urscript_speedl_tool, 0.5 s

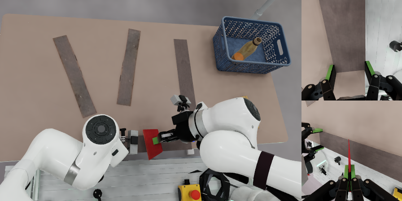R 185 774 120, -54 83 -13, 81 55 17, 4. L -9 850 106, 1 100 1, 8 1 -100, 64. Camera 857, 19 93 32, 98 -20 0

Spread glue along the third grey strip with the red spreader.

speedl(in_tool([0.019, -0.068, 0.112, 0.20, -0.02, 0.00]), a=5) # right
rq_move(255) # right
speedl(in_tool([0.000, 0.000, 0.000, 0.00, 0.00, 0.00]), a=5) # left
rq_move(184) # left
